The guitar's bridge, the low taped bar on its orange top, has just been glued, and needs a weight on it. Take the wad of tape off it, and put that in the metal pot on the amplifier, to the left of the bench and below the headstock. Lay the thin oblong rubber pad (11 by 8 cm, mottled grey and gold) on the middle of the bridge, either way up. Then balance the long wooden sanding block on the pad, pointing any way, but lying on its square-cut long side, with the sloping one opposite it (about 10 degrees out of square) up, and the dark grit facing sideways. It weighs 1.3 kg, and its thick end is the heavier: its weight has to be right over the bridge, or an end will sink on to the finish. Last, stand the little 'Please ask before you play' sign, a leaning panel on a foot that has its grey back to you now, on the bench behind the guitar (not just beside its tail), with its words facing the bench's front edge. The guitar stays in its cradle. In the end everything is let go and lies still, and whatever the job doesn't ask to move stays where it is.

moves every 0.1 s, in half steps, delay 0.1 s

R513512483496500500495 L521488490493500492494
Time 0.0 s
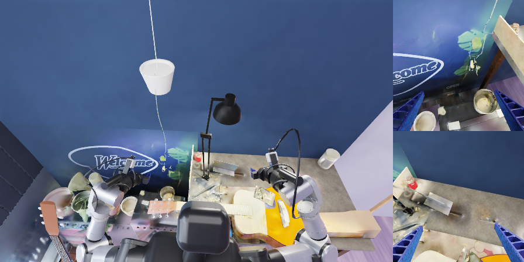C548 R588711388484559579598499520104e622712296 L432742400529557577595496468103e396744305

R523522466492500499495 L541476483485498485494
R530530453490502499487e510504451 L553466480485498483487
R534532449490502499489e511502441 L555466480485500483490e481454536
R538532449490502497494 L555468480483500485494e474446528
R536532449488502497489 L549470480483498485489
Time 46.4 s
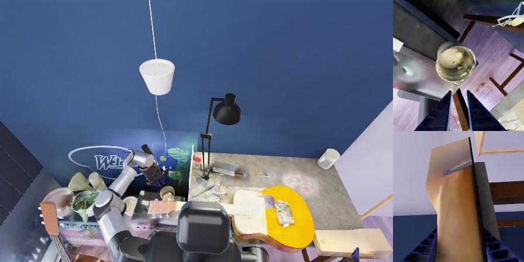C548 R710779308579501562500600499054e612730250 L456784400526596500582478553024e411718343

R501460508478500500490
R501452512476500500490
R501444518474498498490
R500442522474496496490
R502440524476496496490
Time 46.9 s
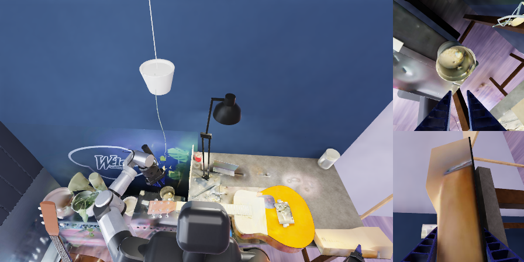C548 R709772309579520559498595470054e615709243 L456784400526596500582478553024e411718343

R504448522476494496490
R506452522474492496490
R508456521472492496490
R508456521473492494490
R508456523473490492490
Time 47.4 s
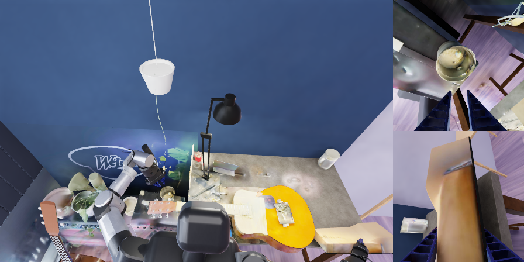C548 R709764312575536555501583445054e617690246 L456784400526596500582478553024e411718343

R508458523471488494490
R510458523473488494490
R512456525473488492490
R512456523473488490490
R514456525473486490490
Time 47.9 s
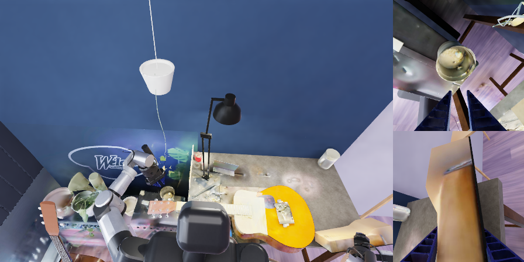C548 R709759315571548551509566425054e617678252 L456784400526596500582478553024e411718343

R514458523473486490490
R516456523475486488490
R516456523475484486490
R516456521473484486490
R516458521475484486490
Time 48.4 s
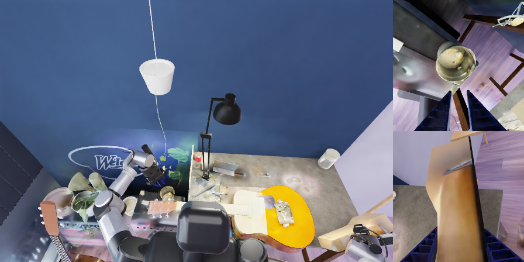C548 R710753320567559546526539412054e617672259 L456784400526596500582478553024e411718343

R516456525475484484490
R516458523475482484490
R514458521477482484490
R514458519479482482490
R514458523476480480490
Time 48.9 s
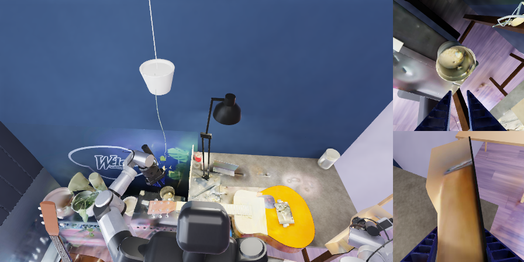C548 R711748324566563541543513411054e617669263 L456784400526596500582478553024e411718343

R511470515487490489490
R511476507
R510480501
R510480501504500496490
R510480501504500496490
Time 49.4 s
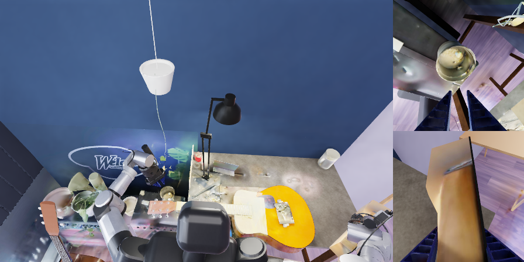C548 R712745326567564539551500414054e617669264 L456784400526596500582478553024e411718343

R510480501504500496490
R510484499
R506488502
R502494502
hold
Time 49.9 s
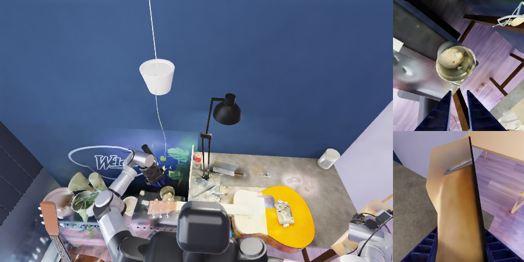C548 R713743326568562540551500414054e617669264 L456784400526596500582478553024e411718343

hold
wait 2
R486484503500494500490
R470470506500488500490
R451454512502482500490
R435446519502476502490
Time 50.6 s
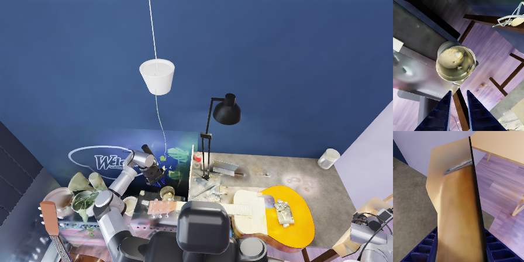C548 R709738327566561544556500417054e615668259 L456784400526596500582478553024e411718343

R429452522502476502490
R431464521502478502490
R437476521500480502490
R435484521500480502490
R428490524502480500490
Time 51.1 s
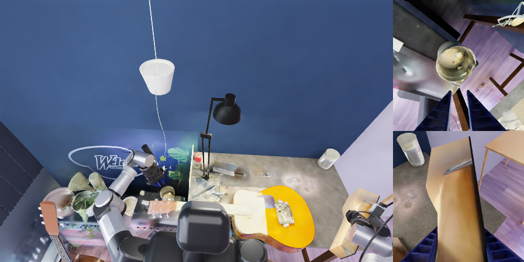C548 R693728330556562556570501429054e609667247 L456784400526596500582478553024e411718343

R424496524502480502490
R424498524500478502490
R424498524500478500490
R423500522500478500490
R423500522500478502490e490522473
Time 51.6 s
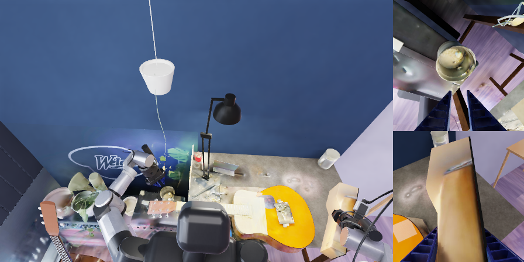C548 R676727334545561565582501442054e604669239 L456784400526596500582478553024e411718343

R422500524502480502490e492524475
R424500524502478500490
R421502522500478502490
R421500522500480502490
R421498522500478500490
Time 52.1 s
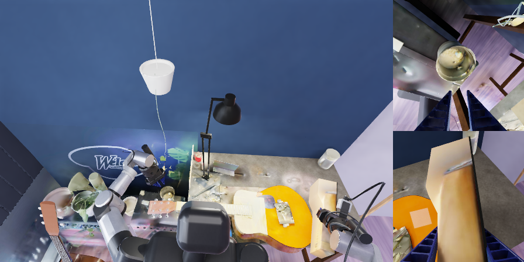C548 R659727337534561571589502455054e602673233 L456784400526596500582478553024e411718343

R421500520500478500490
R421500520500478502490
R421500520500478502490e503526490
R423500520500478500490e503528492
R425500520502480500490
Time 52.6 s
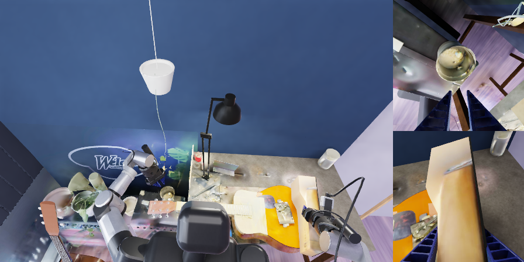C548 R639727342519561577596503473054e600677229 L456784400526596500582478553024e411718343

R429500520502482500490
R457500511500488500490
R467504511500488500490
R467512509500486500490
R463516509498488502490
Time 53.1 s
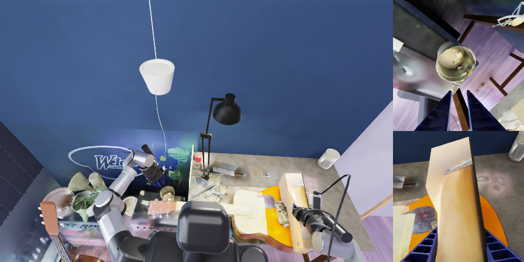C548 R628727345511560579599502485054e600680228 L456784400526596500582478553024e411718343

R472520506498494502490
R478520506
R482520505
R486512505e504508502
R488512503e506510502
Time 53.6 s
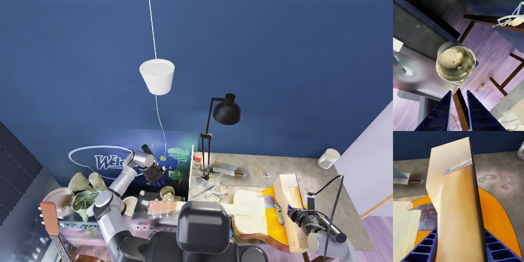C548 R625731345508561579599503487054e601681228 L456784400526596500582478553024e411718343

R486514503
R488516503
R490514505
R490514505
R488510503
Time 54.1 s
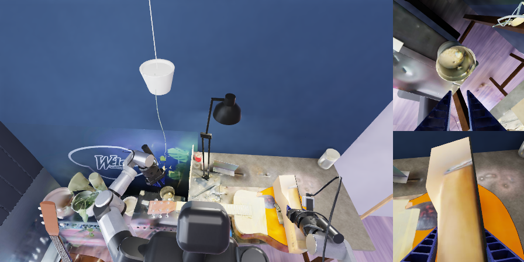C548 R624733345508561579599503488054e601682228 L456784400526596500582478553024e411718343

R488504503
R488502503
R490502503
R490502503
R492502503
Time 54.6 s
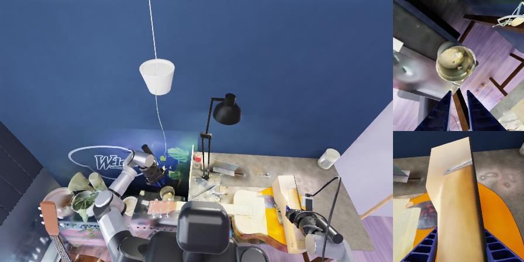C548 R624734345508561579599503488054e601682228 L456784400526596500582478553024e411718343

R494502502
hold
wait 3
R500502502
R500506502
R502508500
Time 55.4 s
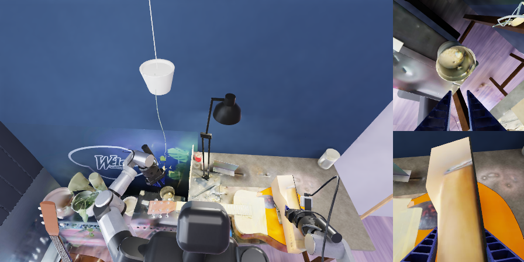C548 R623734346507561579599503489054e601682228 L456784400526596500582478553024e411718343

R500508500
R500506500
R500508500
R500508498
R500500500
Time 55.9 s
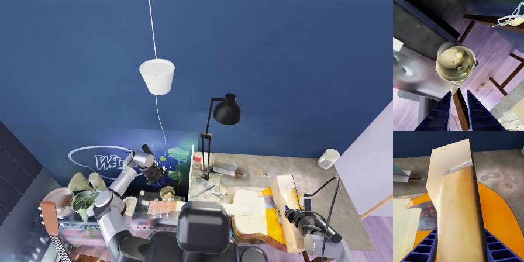C548 R623735346507560579599503489054e602682229 L456784400526596500582478553024e411718343

hold
hold
hold
R502502500500500500533
R502502500502500500533
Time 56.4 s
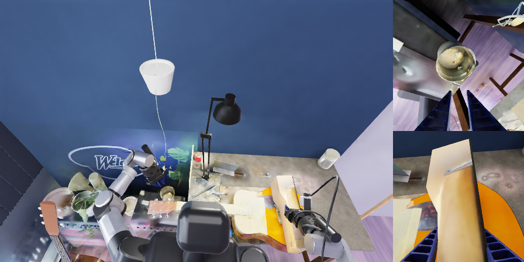C548 R623735347507560580599503489056e602682229 L456784400526596500582478553024e411718343

R500506496500500500526
R497512492496500500507
R496508494
R498504498
hold
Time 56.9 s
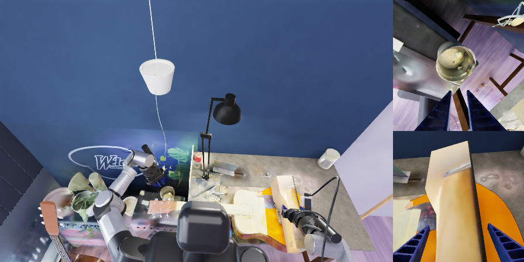C548 R623735347507560580599503489084e601682229 L456784400526596500582478553024e411718343

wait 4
R498478498
R498456496
R504428494
R503412492
R491432511500492494500
R478460530497484488500e531496532
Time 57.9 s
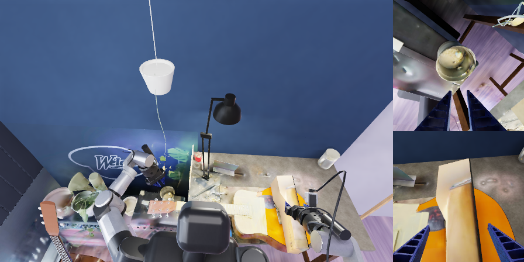C548 R622721346506561579599502490084e601681229 L456784400526596500582478553024e411718343

R463484545493476487496e544492549
R458492555493472485500
R475498534495482490500
R476500532495484488500
R466500547491476485500
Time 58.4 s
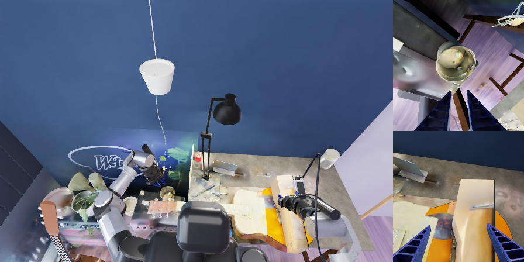C548 R614718356498565576599491510081e610678240 L456784400526596500582478553024e411718343

R473500534493482490500e532504550
R477498534495484490493e530510550
R464500547493476487493
R473500534495482490500
R477500534495484490495
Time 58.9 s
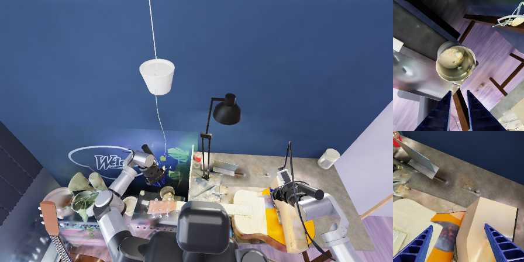C548 R605719366492571570594481530075e618677255 L456784400526596500582478553024e411718343

R466504547491476485500
R472502532495482490500e516504555
R478504532495484492500e510504553
R466508547493476487500
R456512556491472485493
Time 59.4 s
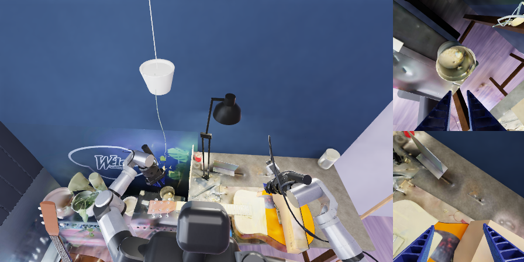C548 R598721376487576564584474548071e621676270 L456784400526596500582478553024e411718343

R458516553491476487493
R473510538495484490500
R473516536495484490495
R467522545493482489495
R465524541493482490500
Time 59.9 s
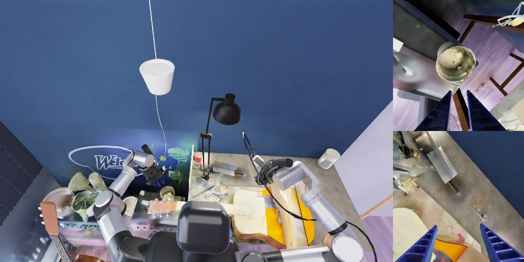C548 R589724386485581557571469563063e620673288 L456784400526596500582478553024e411718343

R469524541493482490495
R465530545493480489495
R465528543493482489500
R469528543493484489495
R466530547493482489495
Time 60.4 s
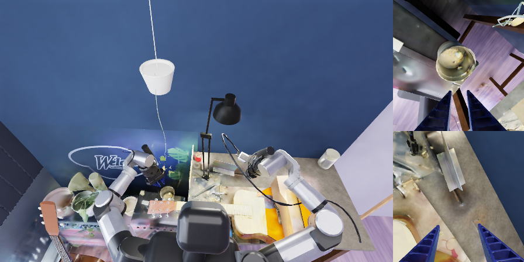C548 R578732399484587547552467578055e613673307 L456784400526596500582478553024e411718343

R467530541493482490500e460496559
R473526536493484490495e462496549
R479518534495488490500
R478516528496490494500
R486512523498492496500
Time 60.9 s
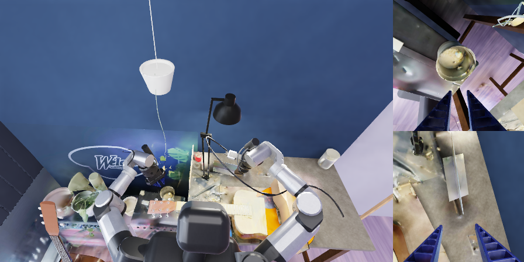C548 R569739408485591540536468587048e604674321 L456784400526596500582478553024e411718343

R489512519498494496500
R495506510
R497506508498496498500
R497506508
R493506509498498498500
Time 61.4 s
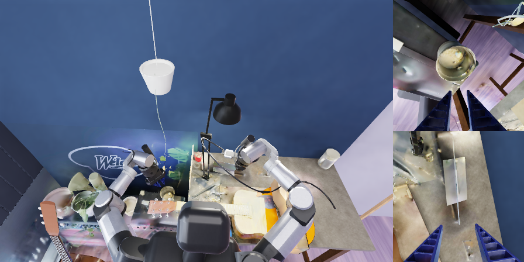C548 R567741412486592537530468590048e600675326 L456784400526596500582478553024e411718343

R495506508498496498500
R495506508
R495504508500498498500
R494504506
R498502504
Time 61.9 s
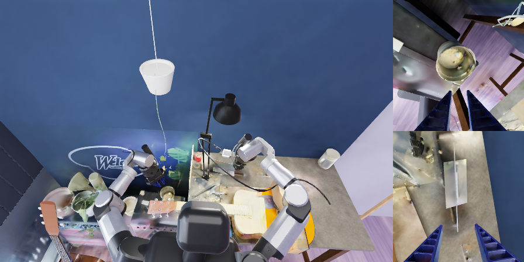C548 R565743414486592536527469591048e598676329 L456784400526596500582478553024e411718343

hold
hold
hold
R500520506498500498492
R497538510498500498492
R498530506
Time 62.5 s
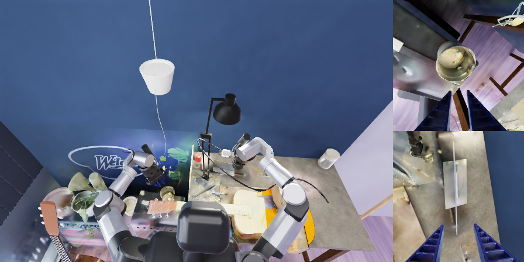C548 R565745415487593535526469591043e596677330 L456784400526596500582478553024e411718343

R500522506500500500494
R497522510502500502495
R496526506
R498516504
R498512504500500500494
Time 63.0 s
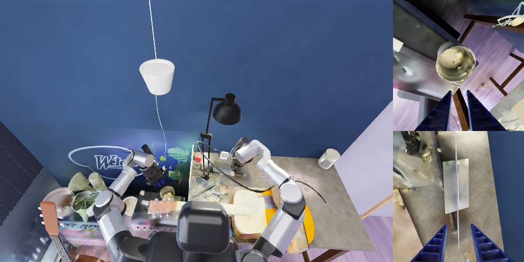C548 R564752417487593536526469591036e596679332 L456784400526596500582478553024e411718343

R498512506500502500494
R500512504
R498510504
R498510506
R498512504
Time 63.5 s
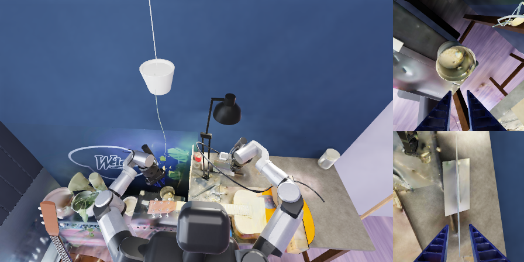C548 R563754418487593536527469591031e595681333 L456784400526596500582478553024e411718343

R500508504
R500504502
hold
hold
hold
R500500500500500500470
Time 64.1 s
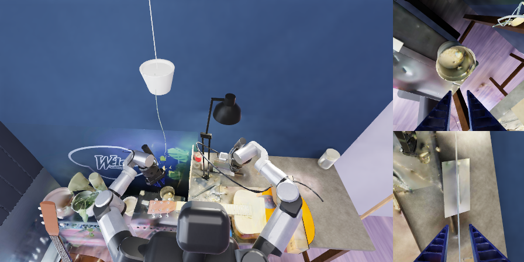C548 R563756418487593536527469591031e594681334 L456784400526596500582478553024e411718343

R500500500500500500470
R500500500500500500484
hold
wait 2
R500488500500502502499
R500474500498506502499
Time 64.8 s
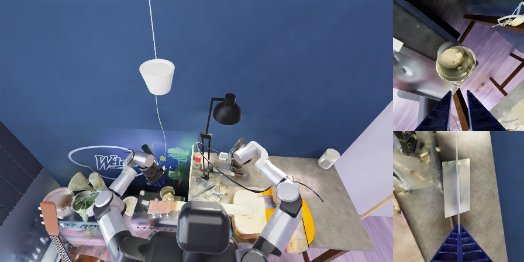C548 R563756418487593535527469591002e594681334 L456784400526596500582478553024e411718343

R502460502498510504499
R498454504500510504499
R498470502
R498488502
hold
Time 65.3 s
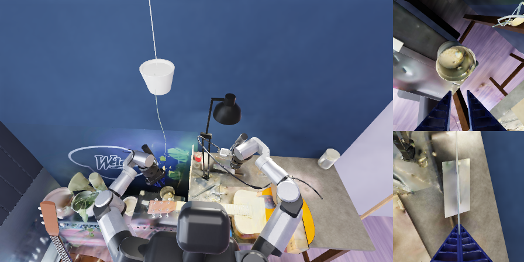C548 R563749418487593535533470590002e593679333 L456784400526596500582478553024e411718343

hold
R510494499496516504499
R518492499492530507499
R520490500492534507499
R518492499493534509499
R518492499493534509499
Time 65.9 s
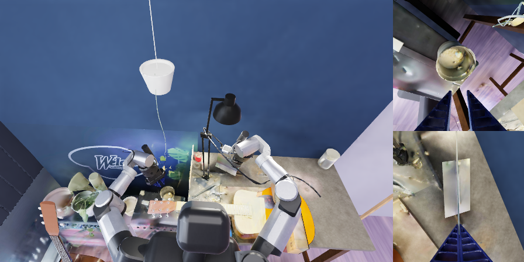C548 R567748418490594533552477582002e591678334 L456784400526596500582478553024e411718343

R518494499492536507499
R514494499492536507499
R514494499492534507499
R516492499494534504499
R518492499494536504499
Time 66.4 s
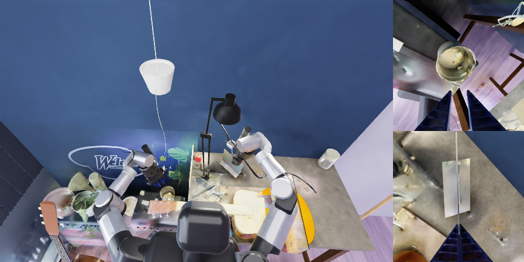C548 R570747417493595529576486564002e588678336 L456784400526596500582478553024e411718343

R516492499494536506499
R514492499494536504499
R514494497494536504499
R512494497494536504499
R516494497496536504499
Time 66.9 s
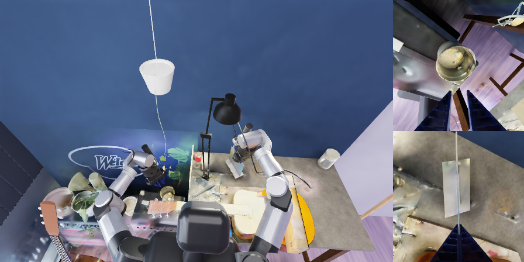C548 R575745416499597525594493532002e584678339 L456784400526596500582478553024e411718343

R512492497496534504499
R514494497496534504499
R510494497500536504499
R512494495500538502499
R510494495498536502499
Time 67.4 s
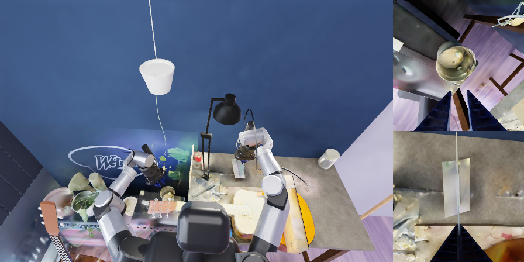C548 R578744415503598522600498499002e581678340 L456784400526596500582478553024e411718343

R510496495498536502499
R508496495500536502499
R508496493500534502499
R506496494500534502499
R506496494500536502499
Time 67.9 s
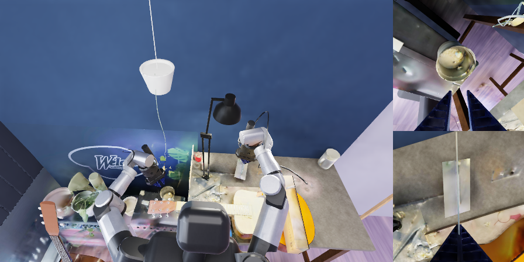C548 R580744413508598520594500465002e580678340 L456784400526596500582478553024e411718343

R506496494500536502499
R504496494500536502499
R503496492500536502499
R501496492500534502499
R501498492500534500499
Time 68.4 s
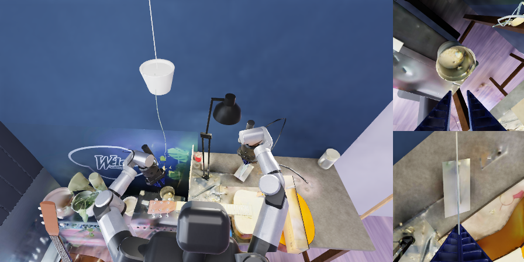C548 R581743412512598517578501438002e579677340 L456784400526596500582478553024e411718343

R501498492500536500499
R499498492500534500499
R499498492500536500499
R499496490500536500499
R499496490502534500499
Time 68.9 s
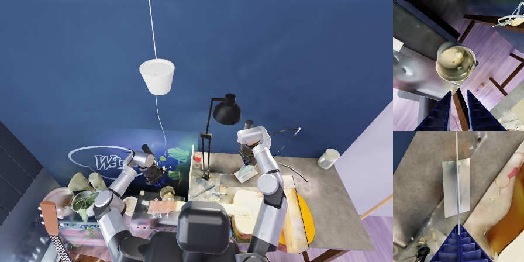C548 R581743409517598512550502413002e578677340 L456784400526596500582478553024e411718343

R499498492502534500499
R499498492500536500499
R499498490500536498499
R497498492502536498499
R499500492502534498499
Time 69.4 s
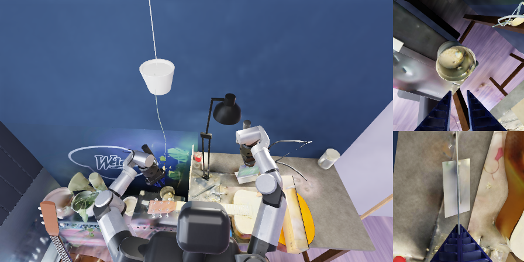C548 R580743407520598507517503402002e577676341 L456784400526596500582478553024e411718343

R497502492500530498499
R498504494500526498499
R498514496498514498499
R500522496
R500522494
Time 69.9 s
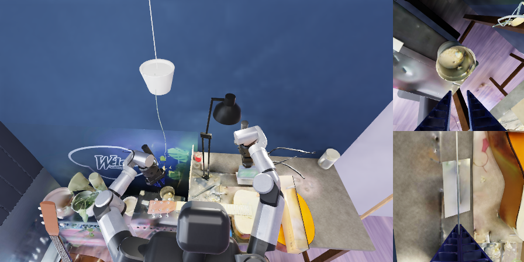C548 R580744406523597502496503400002e575677341 L456784400526596500582478553024e411718343

R502512496
R502510498
R502512500
R502512500
R504512500498500500499
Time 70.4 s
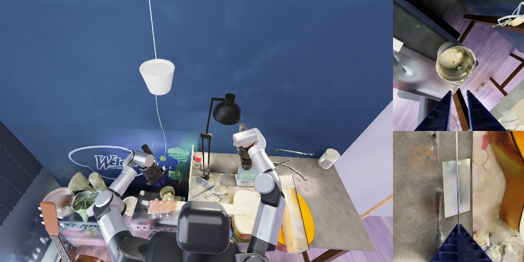C548 R579748405523597501496502400002e576678341 L456784400526596500582478553024e411718343

R502512500
R500510500
R500504500
hold
hold
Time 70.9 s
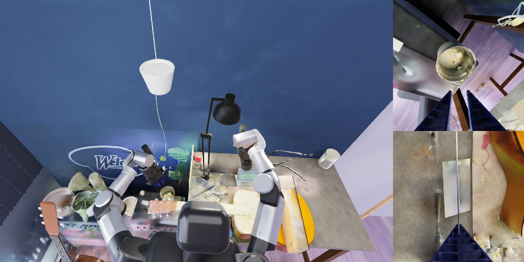C548 R580750405523597500496501400002e576679342 L456784400526596500582478553024e411718343

hold
R500504504502500500514
R501510508502500500512
R503510512504500500520
R501510514506500500513
R501510514504500500521
